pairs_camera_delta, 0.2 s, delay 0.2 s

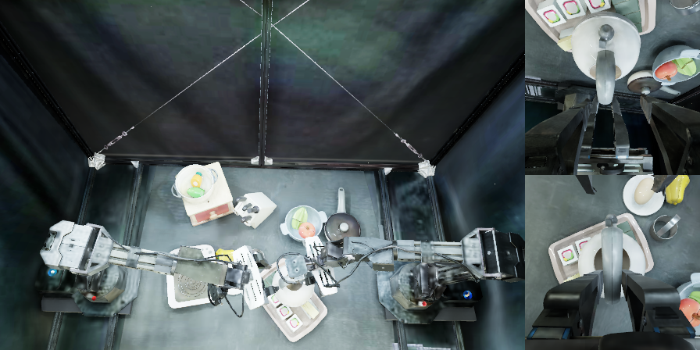R 108 279 1065, -45 49 74, -26 -87 42, 17. L 25 271 1024, 51 26 82, -32 -83 46, 49. Camera 1247, 2 -44 -90

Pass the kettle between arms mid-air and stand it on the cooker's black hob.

R: position x=-4 y=-5 z=-10 rotation rx=-0.7 ry=-2.0 rz=+1.2 grip=-17 | L: position x=+10 y=+0 z=-7 rotation rx=+3.7 ry=+3.3 rz=+3.0 grip=+1
